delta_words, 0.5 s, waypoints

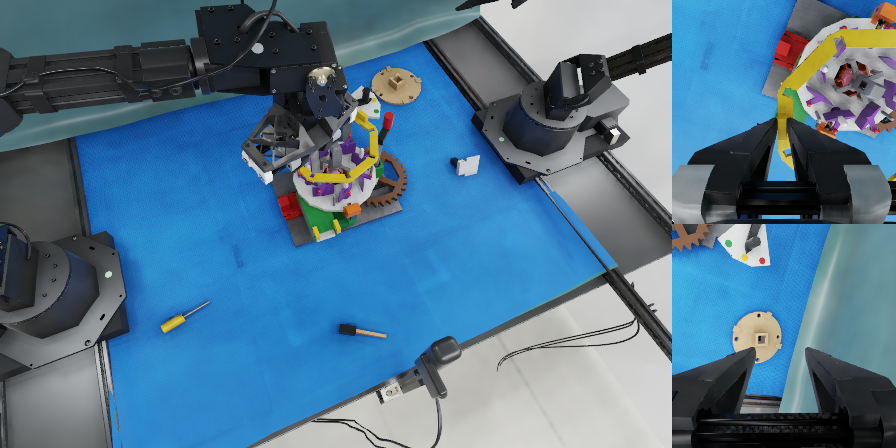R 194 348 588, -57 81 13, -58 -51 64, 39. L -46 433 324, -16 97 17, 72 0 69, 6. Camera 646, 2 89 46, 100 -2 0

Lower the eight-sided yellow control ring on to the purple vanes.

R left 1 tipaway 0 open 1 L left 3 down 15 away 24 tipaway 0 close 6
